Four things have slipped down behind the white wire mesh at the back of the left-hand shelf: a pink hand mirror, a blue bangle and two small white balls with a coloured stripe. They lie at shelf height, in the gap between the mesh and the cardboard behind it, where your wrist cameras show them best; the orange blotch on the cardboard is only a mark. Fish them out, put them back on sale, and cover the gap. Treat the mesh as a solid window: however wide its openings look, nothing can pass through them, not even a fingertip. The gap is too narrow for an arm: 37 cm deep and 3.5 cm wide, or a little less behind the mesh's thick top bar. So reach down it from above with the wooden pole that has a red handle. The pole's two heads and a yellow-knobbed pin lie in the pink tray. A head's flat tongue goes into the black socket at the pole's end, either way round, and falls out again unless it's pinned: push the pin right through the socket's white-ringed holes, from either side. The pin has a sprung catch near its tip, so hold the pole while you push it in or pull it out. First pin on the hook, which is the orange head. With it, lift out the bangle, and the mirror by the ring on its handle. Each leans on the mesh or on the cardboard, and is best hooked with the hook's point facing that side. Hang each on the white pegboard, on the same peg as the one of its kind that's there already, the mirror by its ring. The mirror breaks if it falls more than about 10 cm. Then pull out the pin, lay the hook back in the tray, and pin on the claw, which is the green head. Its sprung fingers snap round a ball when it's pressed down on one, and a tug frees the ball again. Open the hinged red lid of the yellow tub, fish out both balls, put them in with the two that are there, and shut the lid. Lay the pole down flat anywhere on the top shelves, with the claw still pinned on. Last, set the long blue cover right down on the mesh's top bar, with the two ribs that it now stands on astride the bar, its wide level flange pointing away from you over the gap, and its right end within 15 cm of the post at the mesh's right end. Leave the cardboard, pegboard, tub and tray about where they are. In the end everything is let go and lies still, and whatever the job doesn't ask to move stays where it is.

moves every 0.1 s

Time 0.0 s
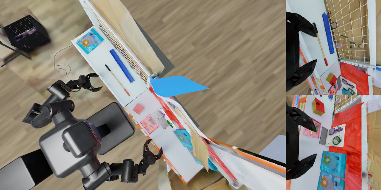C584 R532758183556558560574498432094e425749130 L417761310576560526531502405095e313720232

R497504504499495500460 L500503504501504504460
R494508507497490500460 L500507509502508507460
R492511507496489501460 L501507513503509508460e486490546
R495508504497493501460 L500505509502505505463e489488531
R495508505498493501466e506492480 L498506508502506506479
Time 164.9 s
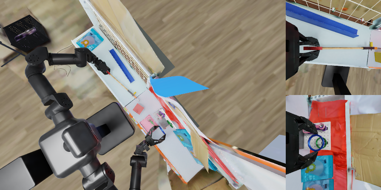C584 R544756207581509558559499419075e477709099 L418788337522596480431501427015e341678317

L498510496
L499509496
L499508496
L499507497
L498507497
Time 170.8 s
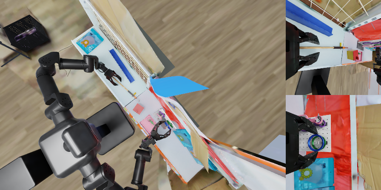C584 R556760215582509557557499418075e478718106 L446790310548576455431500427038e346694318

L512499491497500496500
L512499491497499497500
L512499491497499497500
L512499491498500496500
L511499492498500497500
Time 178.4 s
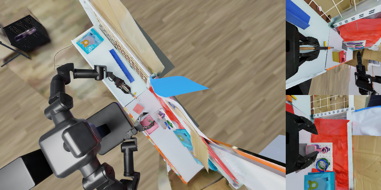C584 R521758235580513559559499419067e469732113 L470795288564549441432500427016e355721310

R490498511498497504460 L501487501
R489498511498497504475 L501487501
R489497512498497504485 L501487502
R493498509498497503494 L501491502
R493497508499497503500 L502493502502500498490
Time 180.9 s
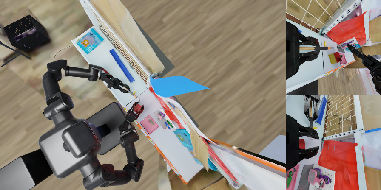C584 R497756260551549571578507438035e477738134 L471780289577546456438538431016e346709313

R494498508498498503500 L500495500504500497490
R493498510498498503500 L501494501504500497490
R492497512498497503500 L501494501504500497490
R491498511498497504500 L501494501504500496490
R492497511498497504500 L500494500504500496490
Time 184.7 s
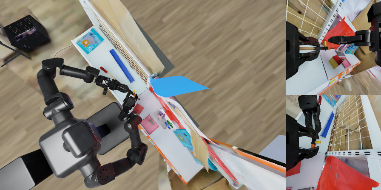C584 R482759283524568569586518452035e484736163 L471770289589535470454571447016e342700315

R498509505
R499507505
R501507507
R502508507e504496503
R502506507e505495502
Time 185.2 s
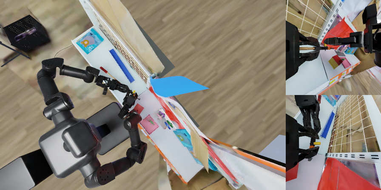C584 R481764286523568569586519452035e484736165 L471769289589535470454571447016e342700315

R504504504
R503503502
R502501501500500499465
R501500501500499500465
R501499501500500500475
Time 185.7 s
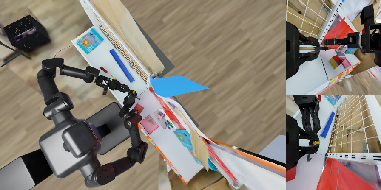C584 R482765287523569569586518453014e484735165 L471770289589535470454571447016e342700315

R501500500500500500486
R501500500500500500486
R501500500500500500486
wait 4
R503496502
R505493505
R507490507
R508488508
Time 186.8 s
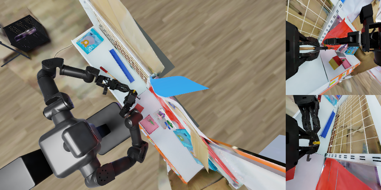C584 R483764288522570568587518454014e486734167 L472769290589534471455572447016e342700315

R510485510 L499501498
R511482511e510488509 L498503496
R511482511502502499490e511487507 L497504495
R514481510502500498490 L495506493499502502490
R516479509501499498490 L494508491499502503490
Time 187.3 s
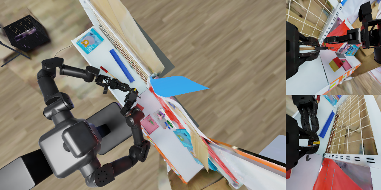C584 R486760291522570568587517454014e489729170 L472768291589534471455572447016e342700315

R519478508500498498490 L494508491499502503490
R510489503 L499502500
R509494497496496499490 L500501502
R508499491493493499490e516478501 L500501502
R514497490493492497490 L500501502
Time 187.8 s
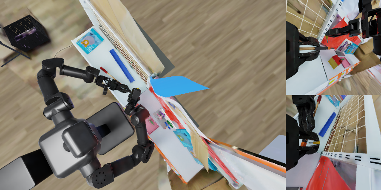C584 R490756290516575565591513462014e495721173 L472769289588535469453571447016e342700315

R512498492495494497490 L500501502
R512498493495494498490 L500501502
R510500490494492498490
R514498489493493497490
R510498492495495498490
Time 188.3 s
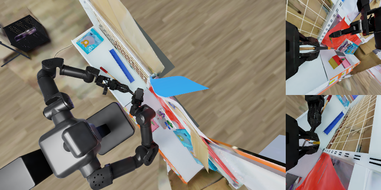C584 R495756285511581558596507473014e501712174 L472769289588535470453571447016e342700315

R510498493495494498490
R510500490493492498490
R513498490493492498490
R509497494495494498490
R509499493495494498490e508476502
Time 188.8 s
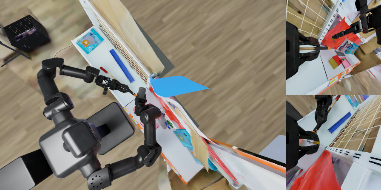C584 R498756281504587550599503486014e504704176 L472769289588536470453571447016e342700315

R508503491494492498490e508472502
R516502489493493496490
R513501491494495497490
R509503494495495498490
R507508493495493498490e504478502
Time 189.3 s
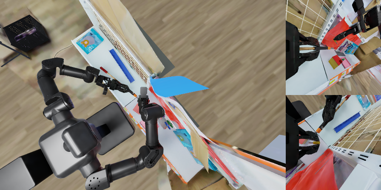C584 R502758276501591541600500498014e506694179 L472769289588536470453571447016e342700315

R507509492495493498490e504475501
R513508490494494496490
R510505494496496498490
R506508495496496499490
R506511494496495498490e501484503
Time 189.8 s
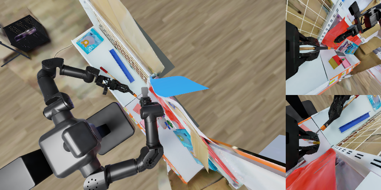C584 R506763272499594533600499508014e507687180 L472769289588536470453571447016e342700315

R506512493496494498490e501482503
R509511492495495497490
R509511493495495498490
R505510494496495499490
R506510494497496498490
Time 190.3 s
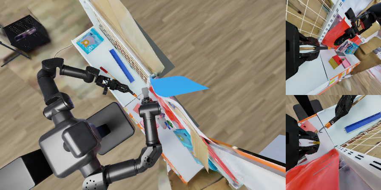C584 R509768269498596526599498516014e506682182 L472769289588536470453571447016e342700315

R506512495496495498490
R505513494496495499490e497492507
R506512495496495499490
R508512493495495498490
R506512494496495498490
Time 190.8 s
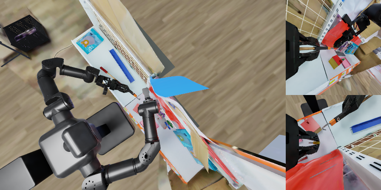C584 R512775266497598518597498526014e505679185 L472769289588536470453571447016e342700315

R505512494496495498490
R506512494496495498490
R506512494496495499490
R506513494496495499490
R506513494496495498490
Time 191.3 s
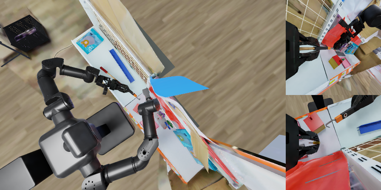C584 R514780263497599512594499533014e504679187 L472769289588536470453571447016e342700315

R505513494496494499490
R503508496497496499490e499507502
R505508496497497499490e499509502
R500511497497497500490
R503514495497496499490
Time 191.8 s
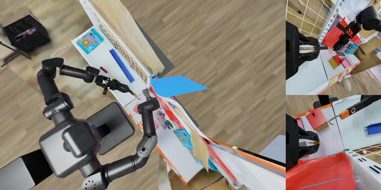C584 R517785260498600505591499541014e503682190 L472769289588536470453571447016e342700315

R502513495497496499490
R504511494497497499490
R502510496497496500490
R502509497497497500490
R502509498e499511500
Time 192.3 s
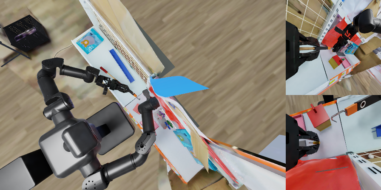C584 R519790258499600500589501546014e501684192 L472769289588536470453571447016e342700315

R501508499e500512498
R497509499500499501490
R499508499
R500507499
R500506499
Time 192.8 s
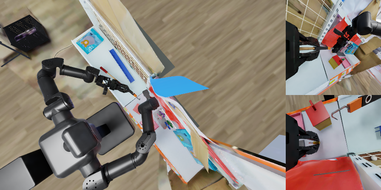C584 R519793257499600500589501546014e501687192 L472769289588536470453571447016e342700315

R500506500
R500506500
R500507500499499499490
R500505500e499510499
R499504500e500511497
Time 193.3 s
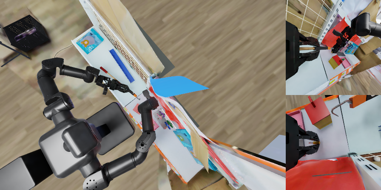C584 R519795257500600499588500547014e501690192 L472769289588536470453571447016e342700315

R496506500
R498507499
R500506500
R500506501
R499504501
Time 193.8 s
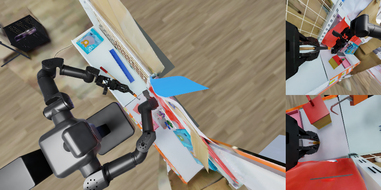C584 R519797257499600499588501547014e500692192 L472769289588536470453571447016e342700315

R498504500500499500514
R498504500500499500509
R498503500500500500507
R500502500
R500502500
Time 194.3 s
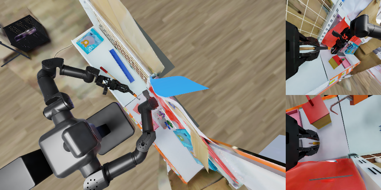C584 R519797257499600499588501547022e500692192 L472769289588536470453571447016e342700315

R499502500
R499502500
R499502500
R499502499
R499502499
R499502500
R499502500
R499502499
R498502499
R498502499
R498502499
R498502499
R499496499
R499490500
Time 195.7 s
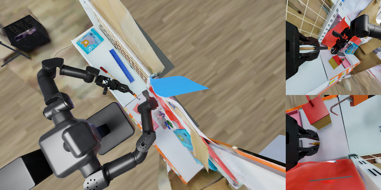C584 R518797257499600499588501547022e501692191 L472769289588536470453571447016e342700315

R501485501
R502483502
R502484501e504497494
R497487503502499502514e505500491 L499502499502501498490
R489491504504499505514 L498503499504502496490
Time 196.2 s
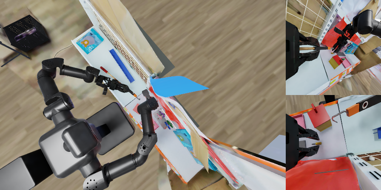C584 R517790258497600500588502548028e502689189 L472769289589534470454573449016e342701315

R488492504505499506510 L498505498504502495490
R489491505505499506500 L497506498504503495490
R490491504504499505500 L497506498504503495490
R493494502502500503500 L498504500503501497490
R493494503503500504500 L498504499503501497490
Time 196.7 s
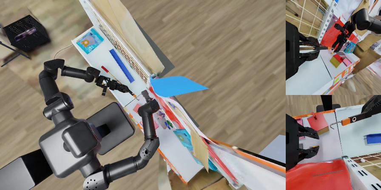C584 R512787259489599506587507549035e504689185 L471771289590529468459580456016e342704314

R491492504504499505500 L498505498504502496490
R490491504504499505500 L497506498504503496490
R489491504504499505500 L497505498504503495490
R488491504504499506500 L498505499504502495490
R493494502503500504500 L499504499502501497490
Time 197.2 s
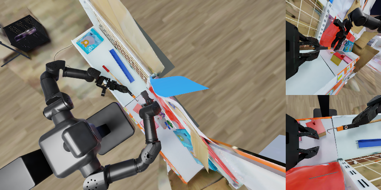C584 R506783261479597513585512551035e506689180 L470774288591524466464587465016e343708312

R493494503503500504500e502506493 L499503499503502497490
R490493504504499505500 L499503499505502496490
R488492504504499505500 L499504499504502495490
R489492504504499506500 L499504498504503495490
R489491505504499506500 L498504499505503495490
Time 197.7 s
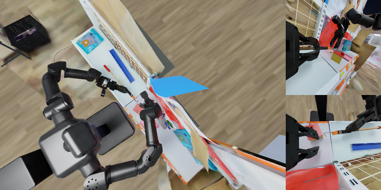C584 R501780263470594518583516553035e507691176 L469776288591520464470592474016e344711311

R494495502502500503500 L499502500503501497490
R493494502503500503500 L499503500502501497490
R490492503504499505500 L499503499504502495490
R490491504504499506500 L499505499505503495490
R489492504504499506500 L499504498504503495490
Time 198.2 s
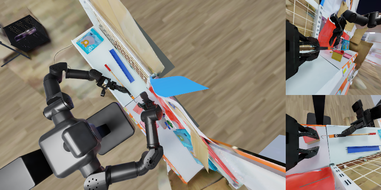C584 R496776264462590523581520555035e508692173 L468777287591515461476595482016e345714310

R488492504504499505500 L499504499504502495490
R493494502502500503500 L499502499503501497490
R493494503503500504500
R490493504504500505500
R489492504504499505500
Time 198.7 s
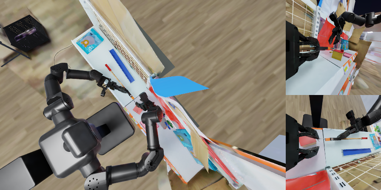C584 R490773266455585528579523557035e508693170 L468778287591513461479597485016e345715310

R490492504504499505500
R491493504503499505500
R492495503502500504500
R494497505e498508500
R495499506
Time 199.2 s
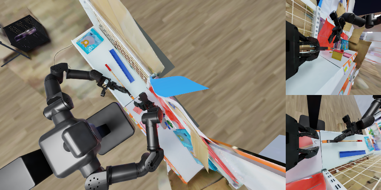C584 R487771267450581531577526559035e508695169 L468778287591513460480597485016e345715310

R492500507
R493500507501499500500
R495500506
R496500506
R497500506
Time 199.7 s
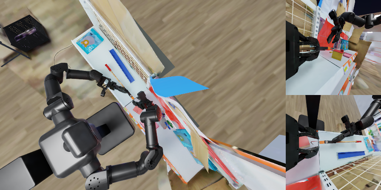C584 R483771270449580531576526559035e507697171 L468778287591513460479597485016e345715310

R497500505501500501500
R497500505
R497500504
R496499505
R497499505
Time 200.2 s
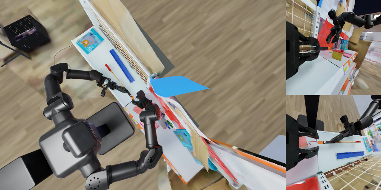C584 R482772271448580531576526560035e507698173 L468778287591513460479597485016e345715310

R497500505
R497500505
R496500505
R497499505
R498499504501500501500
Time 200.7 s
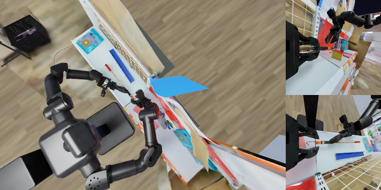C584 R480772273448580531576526560035e506698174 L468778287591513460479597485016e345715310

R500499503
R500500501
hold
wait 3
R499505498
R498511495501499500500
